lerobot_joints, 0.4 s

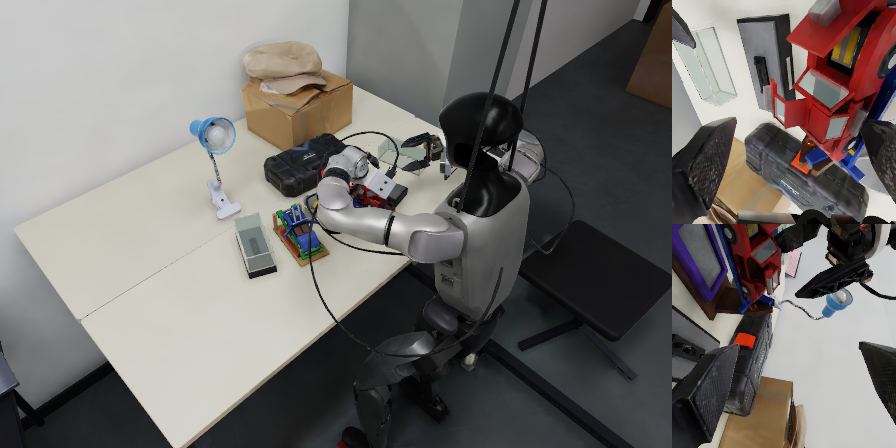R joints -30 -68 16 25 -53 -68 -25, 305 -162 152, 46 87 -16, -1 19 98, 82. L joints -94 43 -79 13 12 -27 -44, 328 -36 124, 20 -53 -83, -4 84 -54, 82. Camera -321 718 961, 50 -50 -71, -70 -71 0
{"right_j1.pos": -30.2, "right_j2.pos": -67.9, "right_j3.pos": 16.0, "right_j4.pos": 25.0, "right_j5.pos": -52.9, "right_j6.pos": -68.4, "right_j7.pos": -25.0, "right_grip.pos": 100, "left_j1.pos": -94.1, "left_j2.pos": 42.7, "left_j3.pos": -78.5, "left_j4.pos": 13.5, "left_j5.pos": 12.4, "left_j6.pos": -26.7, "left_j7.pos": -44.4, "left_grip.pos": 100}

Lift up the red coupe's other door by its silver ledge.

{"right_j1.pos": -30.2, "right_j2.pos": -67.9, "right_j3.pos": 16.0, "right_j4.pos": 25.0, "right_j5.pos": -52.9, "right_j6.pos": -68.4, "right_j7.pos": -25.0, "right_grip.pos": 100, "left_j1.pos": -94.3, "left_j2.pos": 43.0, "left_j3.pos": -78.5, "left_j4.pos": 13.3, "left_j5.pos": 11.8, "left_j6.pos": -26.9, "left_j7.pos": -44.8, "left_grip.pos": 100}
